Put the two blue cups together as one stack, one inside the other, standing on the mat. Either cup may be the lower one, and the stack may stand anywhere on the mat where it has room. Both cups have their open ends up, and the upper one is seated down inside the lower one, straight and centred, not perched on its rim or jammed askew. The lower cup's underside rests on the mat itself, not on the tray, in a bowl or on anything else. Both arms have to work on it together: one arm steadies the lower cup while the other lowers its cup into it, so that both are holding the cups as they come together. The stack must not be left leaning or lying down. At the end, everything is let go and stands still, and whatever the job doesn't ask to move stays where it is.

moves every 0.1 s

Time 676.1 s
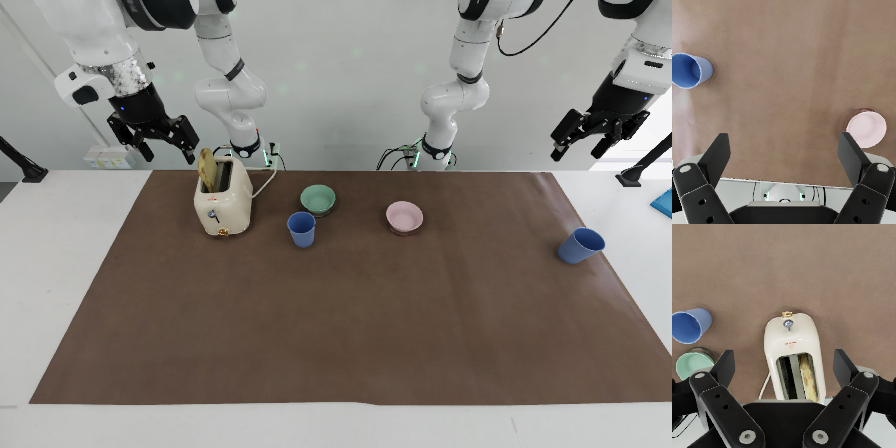C554 R414606366500600500400500509088e407561482 L625602365500600493401499489088e610563485

R509506502500501500461 L511509502496503500500
R518512505500503499461 L521518503492507499500
R530520508500505499464 L531526506488510499500
R538525510499506498482 L536530513486511500500
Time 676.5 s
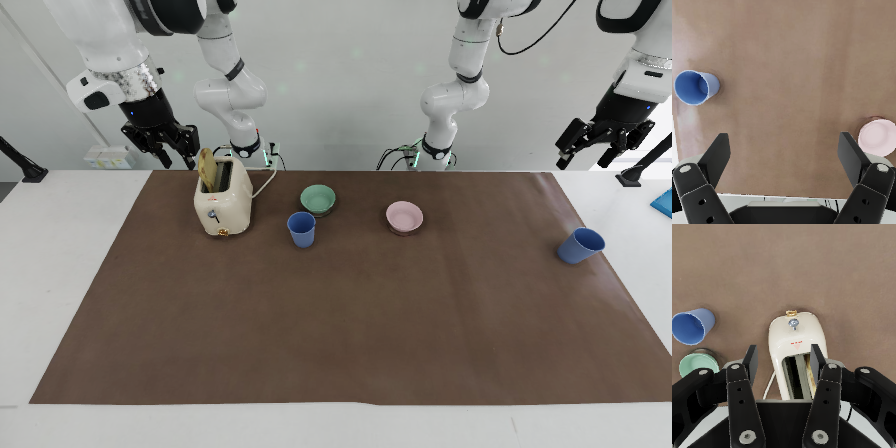C554 R418609366500600501401500511050e408561482 L631607362501599486400500496088e610563487

R542527513499506498500 L535530519485512501500
R543527516499507497500 L533529522485512501500
R542526519498507496500 L531529522484512501500
R542525520498508496500 L530529520484512502500
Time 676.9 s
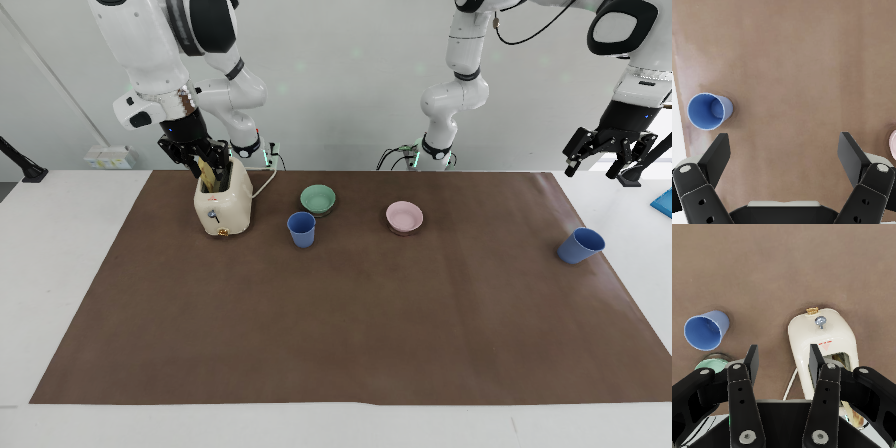C554 R430618367501600501401501517049e409561483 L643616364497596472400500508088e609562497

R541524521498508496500 L530529518484512502500
R541524521498508496500 L530529517485512502500
R540525520498507496500 L530528516485512503500
R540526519498507496500 L529528514485512503500
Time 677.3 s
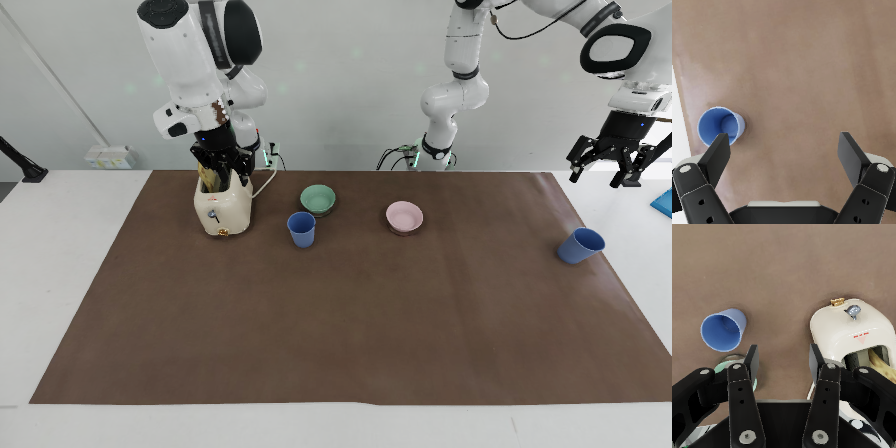C554 R442626371502600500403502523049e410560486 L654625367491591459402499520088e610562503

R538528519498507496500 L528527513484512504500
R537528519498508496500 L527526511484512504500
R536530518498508496500 L525525510484512504500
R535530518498508496500 L526524509485512504500
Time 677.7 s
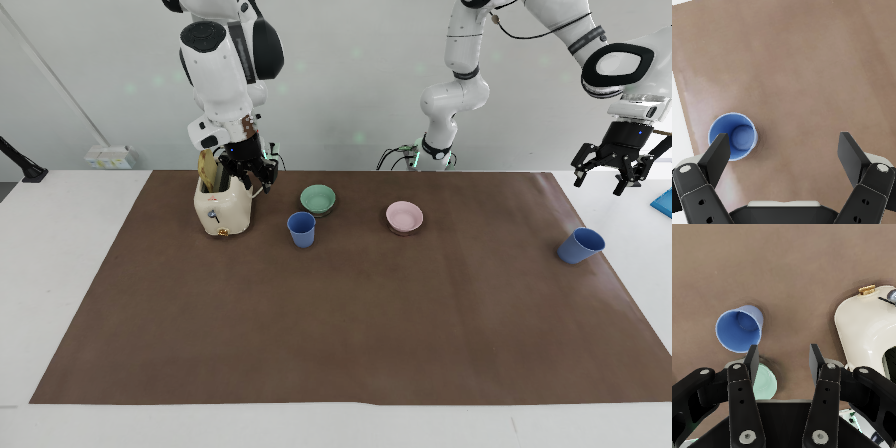C554 R453635374504600499404504529049e411560487 L664634371482584448405499531088e614562505

R532532517498508496500 L527525506485512505500
R530534517498508496500 L529526504485512505500
R527537515498508496500 L531528501486512505500
R524539514498508496500 L531530501487512505500
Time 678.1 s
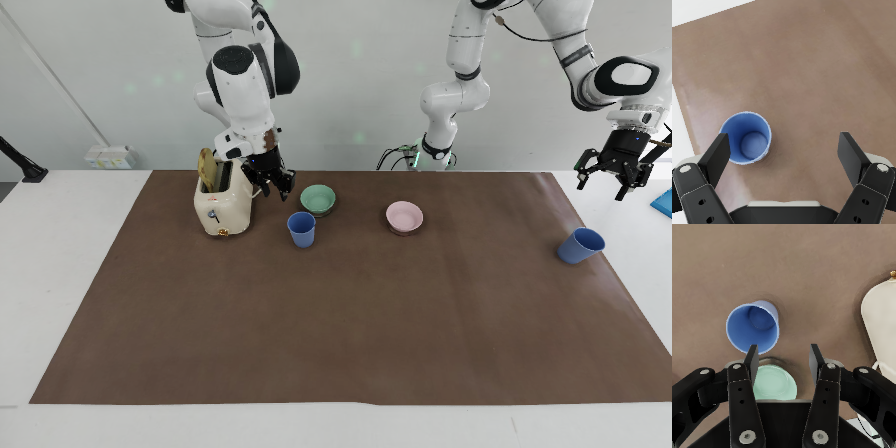C554 R462646377506600498407506535049e412560487 L674643375471574439409499542088e619562502

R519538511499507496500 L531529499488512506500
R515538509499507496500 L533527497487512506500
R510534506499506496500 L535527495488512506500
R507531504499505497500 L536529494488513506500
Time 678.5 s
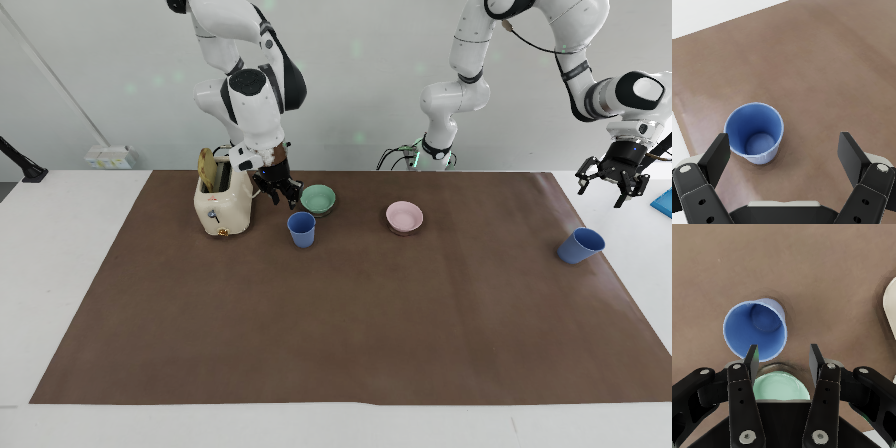C554 R465657379507600497409508540049e413561486 L682652377458562434415498552088e624564490

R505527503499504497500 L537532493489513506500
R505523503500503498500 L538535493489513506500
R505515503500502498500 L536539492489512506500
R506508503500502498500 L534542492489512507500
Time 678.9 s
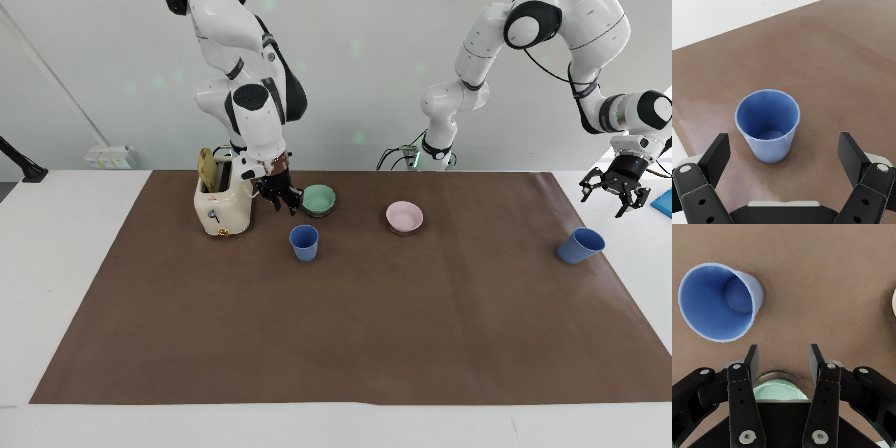C554 R465663379507600497409508541049e413561485 L690661377446550433422499562088e632570471

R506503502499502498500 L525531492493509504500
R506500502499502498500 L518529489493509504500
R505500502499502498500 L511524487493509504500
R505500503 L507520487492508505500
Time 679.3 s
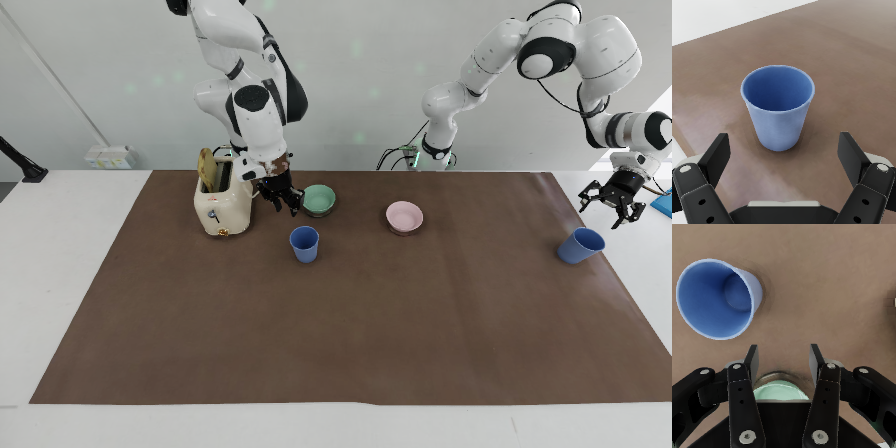C554 R466664379508600496409509541049e414561485 L694672376438544435427498569088e641580458

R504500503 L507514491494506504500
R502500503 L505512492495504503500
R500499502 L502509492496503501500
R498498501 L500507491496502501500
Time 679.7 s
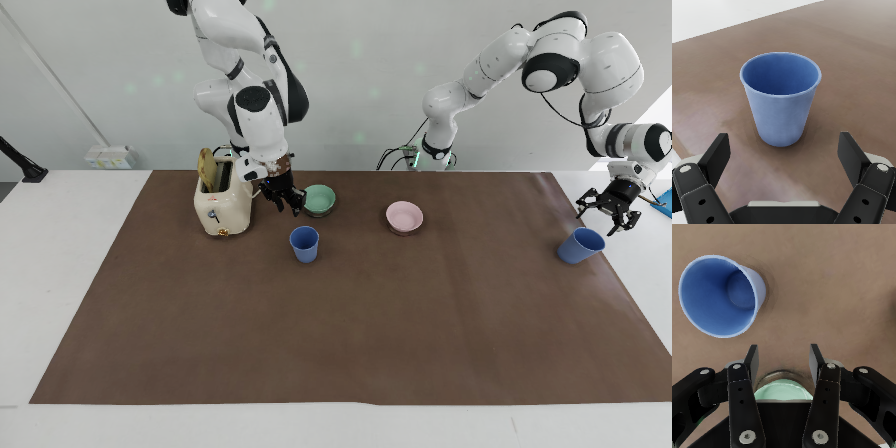C554 R467664379509600496410510542049e414561485 L695677375434540437430498571088e645586453

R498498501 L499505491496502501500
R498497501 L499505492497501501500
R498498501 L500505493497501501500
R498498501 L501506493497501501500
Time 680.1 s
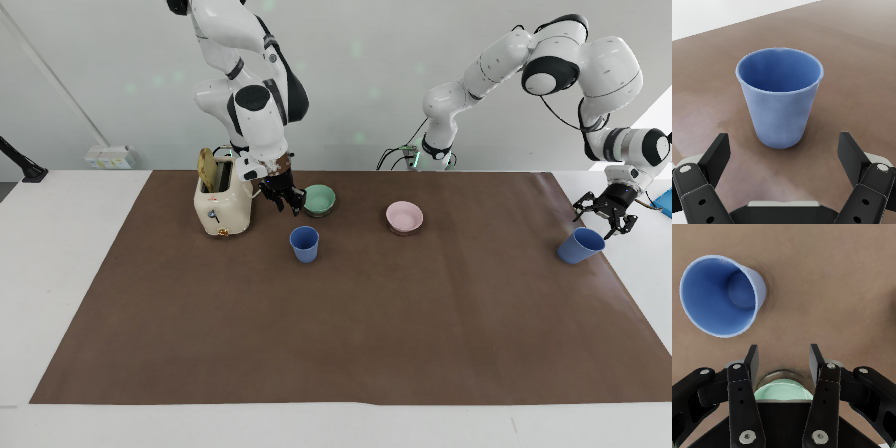C554 R467664379509599496410510542049e414561485 L693679373433539437431498572088e646587452

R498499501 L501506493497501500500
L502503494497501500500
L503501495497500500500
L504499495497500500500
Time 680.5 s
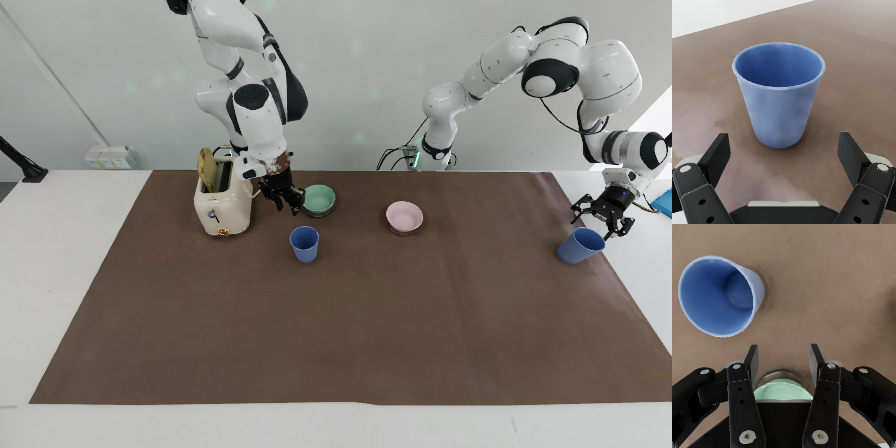C554 R467664380509599495410510543049e413561486 L693681373433539437431498572088e646588451

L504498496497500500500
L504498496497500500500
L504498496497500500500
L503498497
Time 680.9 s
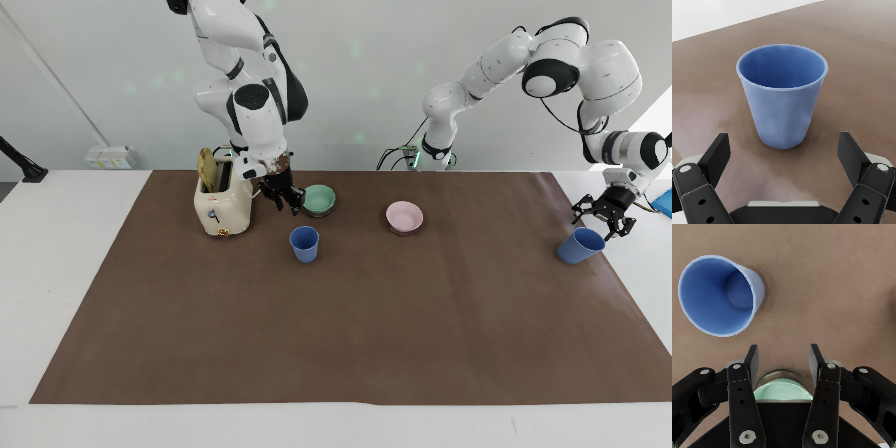C554 R467664380509599495410510543049e413561486 L693681372433538436431499572088e647588451

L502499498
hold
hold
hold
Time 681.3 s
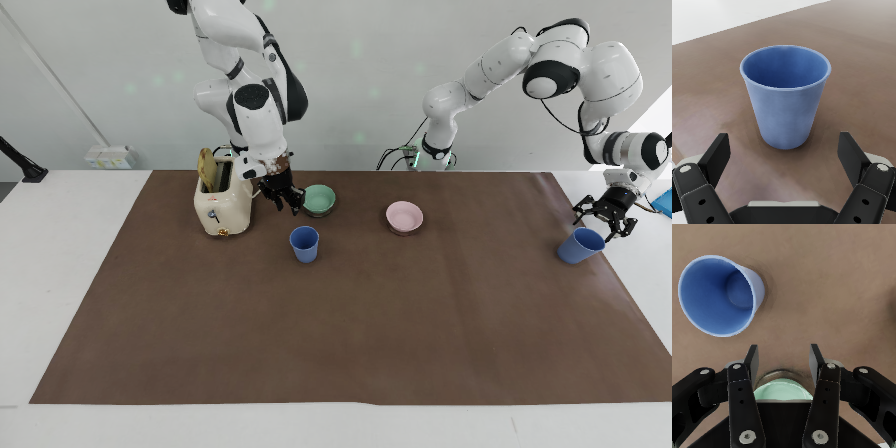C554 R467664380509599495410510543049e413561485 L694681372433537436431500572088e647589451

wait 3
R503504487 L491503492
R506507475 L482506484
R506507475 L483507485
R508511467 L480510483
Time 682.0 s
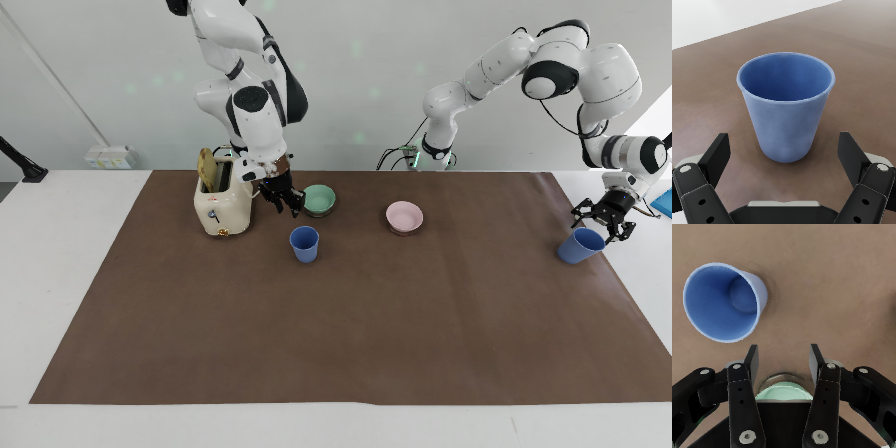C554 R467664377510599495410511543049e414561483 L691681368432536437432500573088e647589450

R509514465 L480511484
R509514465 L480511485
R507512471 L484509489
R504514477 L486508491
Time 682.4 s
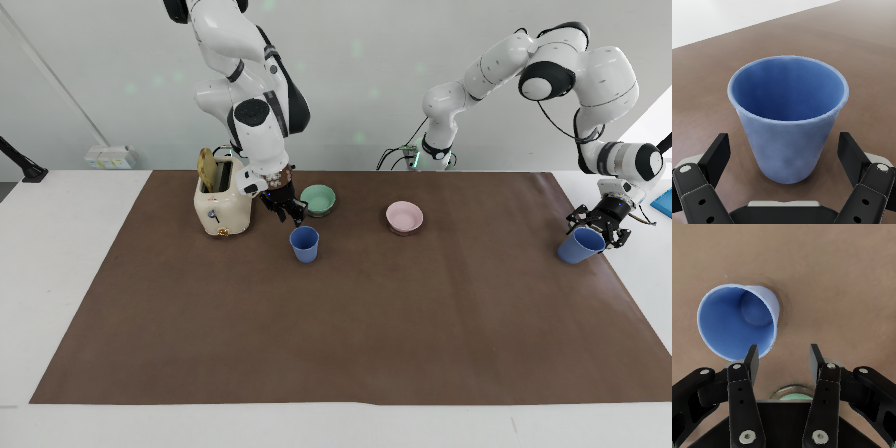C554 R469667371511599496411511544049e416563477 L686683364431536437432500574088e645589449

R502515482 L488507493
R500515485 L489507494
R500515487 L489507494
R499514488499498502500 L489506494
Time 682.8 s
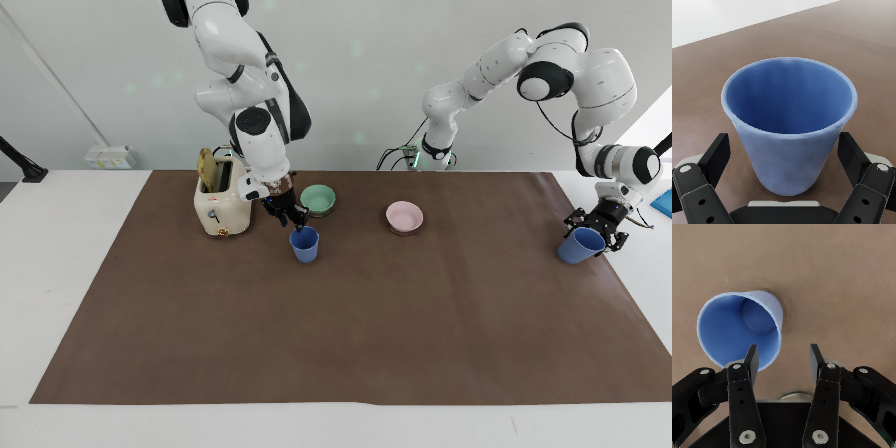C554 R470670369511599497411512544049e416564474 L684684362431536437432500574088e644589448

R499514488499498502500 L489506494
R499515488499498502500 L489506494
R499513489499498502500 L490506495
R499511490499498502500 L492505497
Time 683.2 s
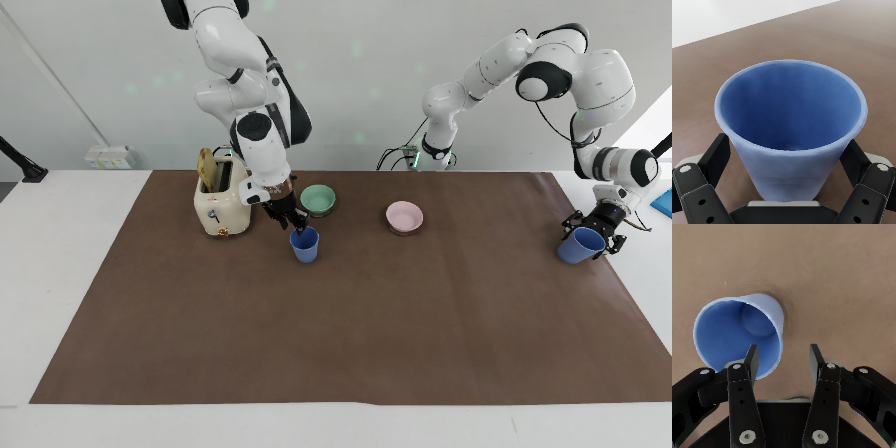C554 R470673369511599497411512544049e417564472 L682685360431536437432500574088e644589448

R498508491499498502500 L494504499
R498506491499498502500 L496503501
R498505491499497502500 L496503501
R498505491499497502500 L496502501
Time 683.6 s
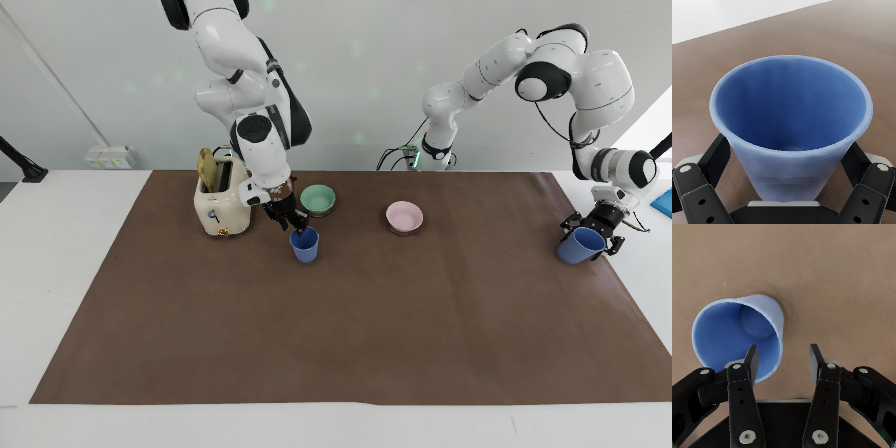C554 R470673368511599497411512544049e417564472 L681686359432537437432500573088e643589447

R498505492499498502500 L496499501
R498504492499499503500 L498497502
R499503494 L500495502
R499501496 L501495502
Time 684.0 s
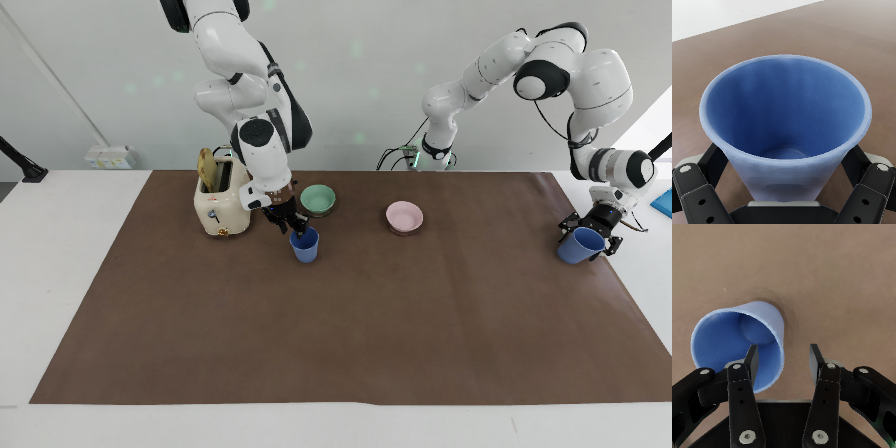C554 R470675366510599496410510542049e417565470 L681686359433537436431500572088e642589448

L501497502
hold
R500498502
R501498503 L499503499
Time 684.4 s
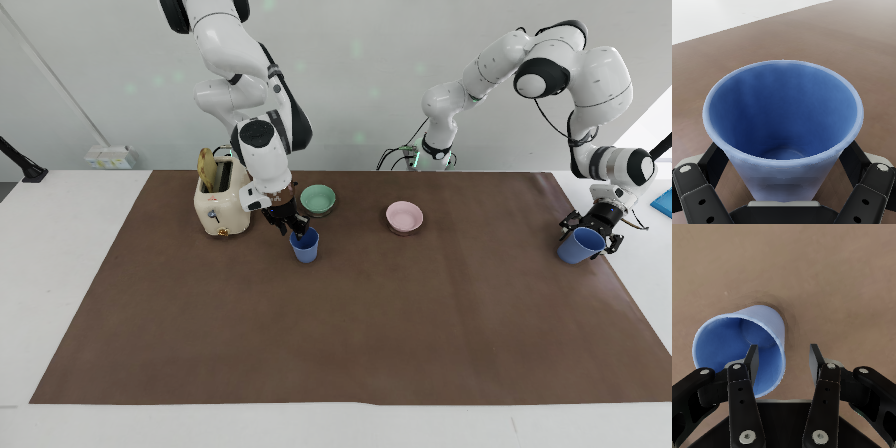C554 R470675366509599496410510542049e417565469 L681685360433537436431500572088e642588448

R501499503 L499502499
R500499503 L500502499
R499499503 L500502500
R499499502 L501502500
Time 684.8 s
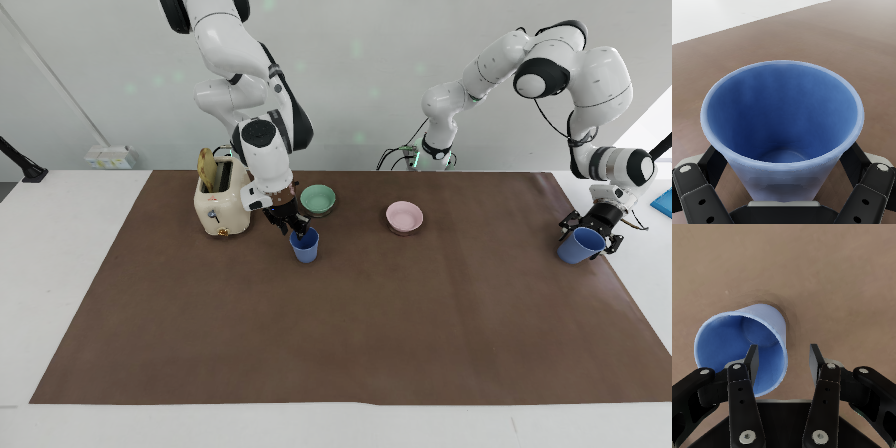C554 R470675366509600496410510543049e418565469 L680686360433537436431500572088e642588448

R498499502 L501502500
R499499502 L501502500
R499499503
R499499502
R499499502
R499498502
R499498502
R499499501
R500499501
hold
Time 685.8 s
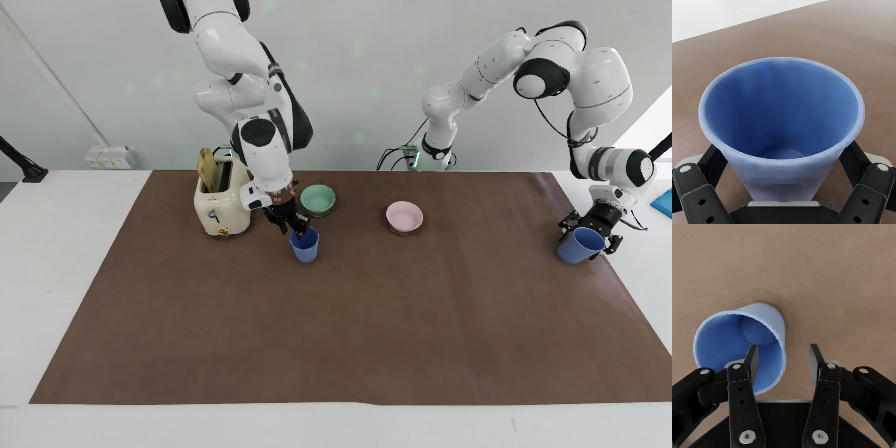C554 R470674366509600496410510543049e417565470 L680686360433537436431499572088e642588448

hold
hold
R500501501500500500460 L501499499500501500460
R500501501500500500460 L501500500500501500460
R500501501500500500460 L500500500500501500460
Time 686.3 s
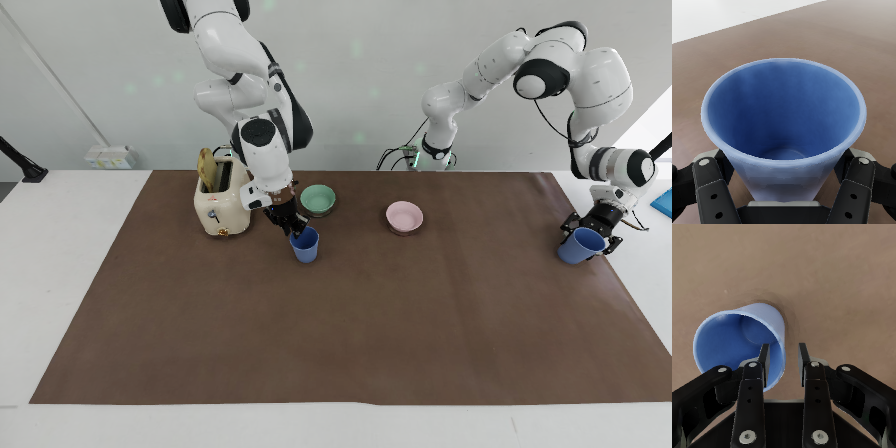C554 R470674366509600496410510543021e417565470 L681686359433538436431500572073e642588448

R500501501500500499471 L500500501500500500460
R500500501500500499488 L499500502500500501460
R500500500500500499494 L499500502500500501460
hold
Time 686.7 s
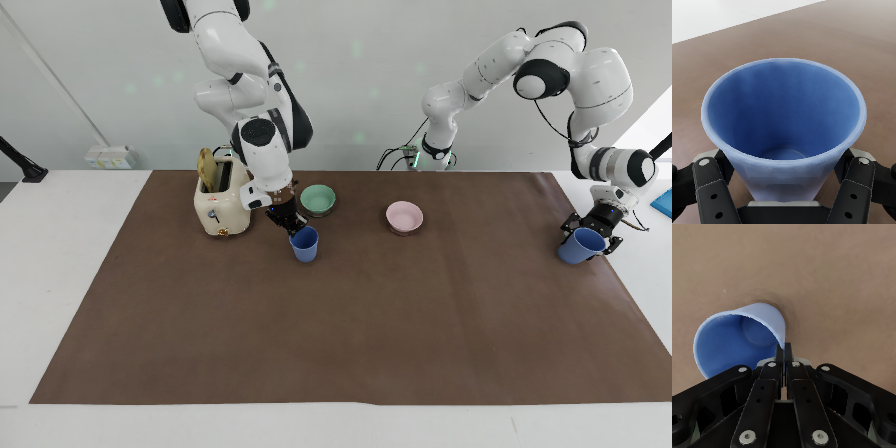C554 R470674366509600496410510543004e417565470 L681686359433538436431500572073e642588448

hold
hold
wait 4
R500490500 L499496500
R501480500 L499491500
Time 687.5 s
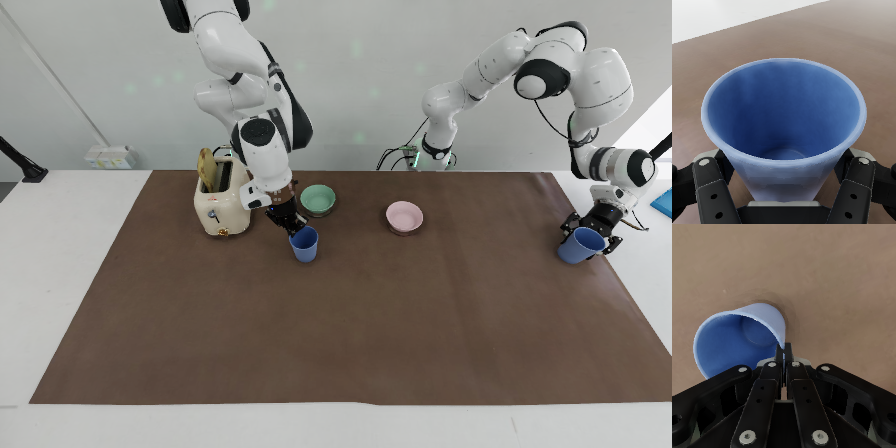C554 R469674366509600496410510543004e417565470 L681686360433537436431500572073e642588448

R501466500 L499484500
R501456501 L500478500
R502452500 L500473499
R503456499 L500470499
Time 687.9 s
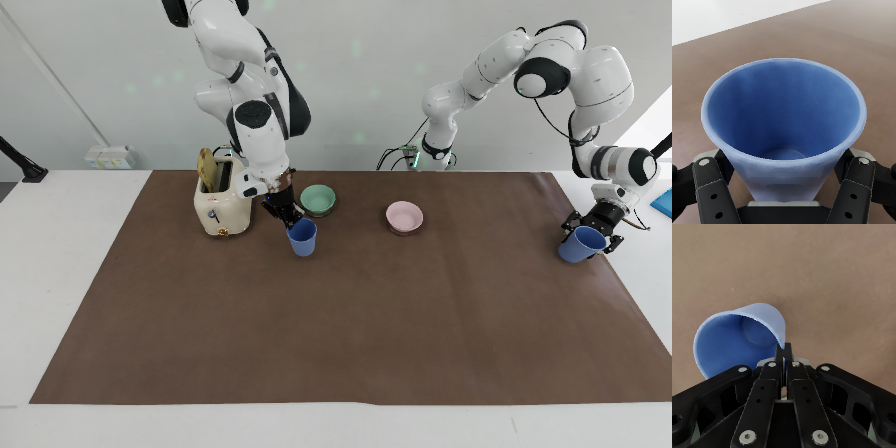C554 R469664367509599495410510543004e416563474 L681684360432537437432500573073e642587449

R504463499 L500471499
R504471498 L500474500
R505478498 L500478500
R504481497 L500481501
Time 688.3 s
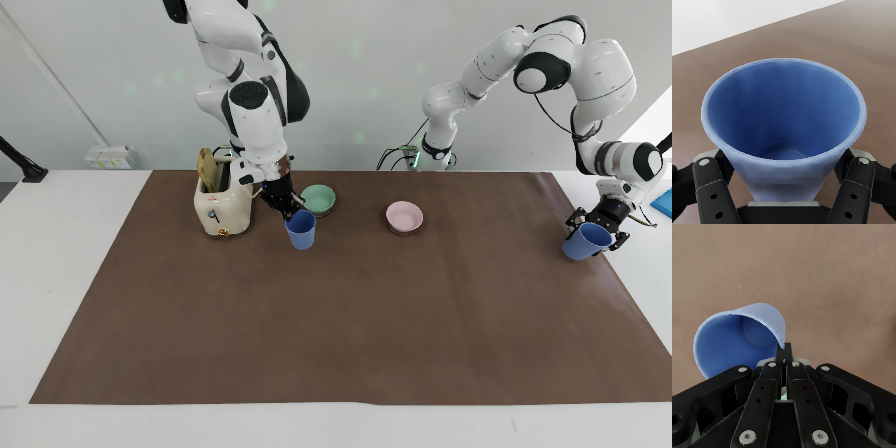C554 R469656367509599494410510542003e415563477 L681679359432537437432500573073e641586450

R504484498 L500483501
R504484498 L500483501
R504484498 L500483501
R504484498 L500483501
